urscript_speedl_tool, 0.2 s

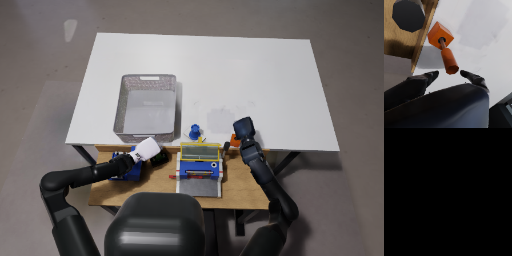R 240 987 524, 18 92 35, -41 -25 87, 36, tips -18 93 167, -19 146 180, -22 93 113, -40 97 114, -58 100 109. L -148 1083 460, -2 91 41, 87 -19 46, 39, tips -11 106 157, -12 168 164, 3 107 105, 22 112 108, 41 115 108. Camera 1141, 2 88 48, 100 -2 0

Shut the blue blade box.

speedl(in_tool([-0.037, -0.001, -0.057, -0.01, -0.01, 0.00]), a=5) # right
rq_move(114) # right
set_thumb([0.000, 0.000, 0.000]) # right
set_index([0.000, 0.000, 0.000]) # right
set_middle([0.000, 0.000, 0.000]) # right
set_ring([0.000, 0.000, 0.000]) # right
set_little([0.000, 0.000, 0.000]) # right
speedl(in_tool([0.010, -0.040, -0.013, 0.18, 0.28, -0.53]), a=5) # left
rq_move(164) # left
set_thumb([0.000, 0.000, 0.000]) # left
set_index([0.001, -0.015, 0.000]) # left
set_middle([0.000, 0.000, 0.000]) # left
set_ring([0.000, 0.000, 0.000]) # left
set_little([0.000, 0.000, 0.000]) # left
